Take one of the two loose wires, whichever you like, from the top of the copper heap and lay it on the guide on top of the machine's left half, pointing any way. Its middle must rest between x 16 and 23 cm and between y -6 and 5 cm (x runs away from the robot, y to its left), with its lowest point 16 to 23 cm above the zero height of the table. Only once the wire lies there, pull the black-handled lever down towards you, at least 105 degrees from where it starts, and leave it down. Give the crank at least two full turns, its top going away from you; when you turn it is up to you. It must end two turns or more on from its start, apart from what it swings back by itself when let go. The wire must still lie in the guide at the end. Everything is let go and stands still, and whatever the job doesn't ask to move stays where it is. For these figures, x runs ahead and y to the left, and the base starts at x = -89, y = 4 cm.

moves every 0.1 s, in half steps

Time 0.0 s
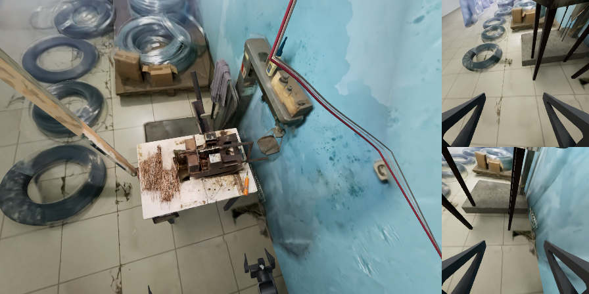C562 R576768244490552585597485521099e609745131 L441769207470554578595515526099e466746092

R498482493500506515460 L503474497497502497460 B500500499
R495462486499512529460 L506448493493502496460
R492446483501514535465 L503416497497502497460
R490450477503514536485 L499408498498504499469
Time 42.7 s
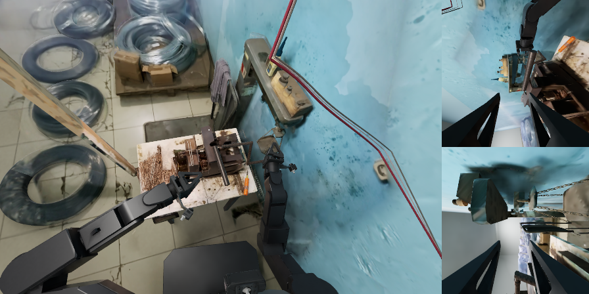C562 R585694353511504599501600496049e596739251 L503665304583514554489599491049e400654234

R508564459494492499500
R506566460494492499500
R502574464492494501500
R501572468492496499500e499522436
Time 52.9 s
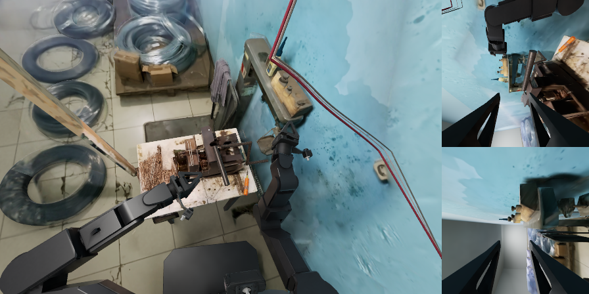C562 R586651356528496596499600504049e588716281 L503665304583514554489599491049e400654234

done
